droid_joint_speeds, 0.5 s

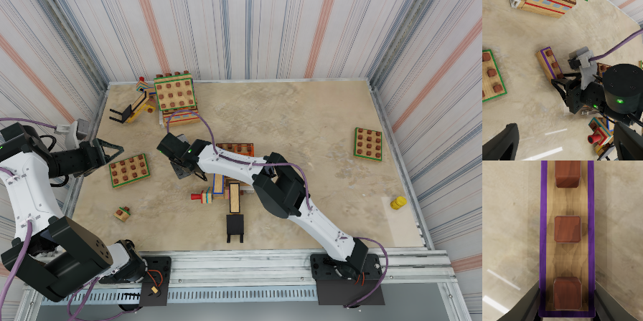R joints 60 145 124 -42 14 25, 341 181 23, 43 24 -87, 50 -87 1, 31. L joints 37 74 68 -74 51 21, 261 338 231, 56 -54 -63, -3 -77 64, 69. Camera -113 -6 845, 49 0 -87, -2 -100 -1

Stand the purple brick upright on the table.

[0.00, -0.02, -0.02, 0.00, 0.00, 0.00, 0.52, 0.00, 0.00, 0.00, -0.01, 0.00, 0.00, 0.24]
